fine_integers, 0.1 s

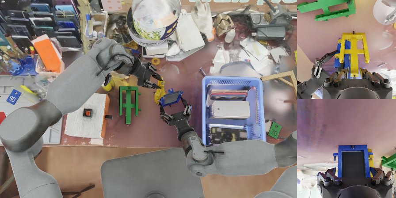R 443 -131 66, 87 11 -48, -13 99 0, 88. L 496 -93 151, -24 -57 -79, 92 -38 -1, 31. Camera 177 11 1228, 24 -4 -97, -18 -98 0
44318,-13145,6562,-1371,20645,778,8809,49598,-9296,15089,22219,14911,-7680,3119

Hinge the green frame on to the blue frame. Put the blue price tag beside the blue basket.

42170,-13292,7621,-1361,20680,825,8940,50238,-7836,16953,22190,14918,-7634,3134
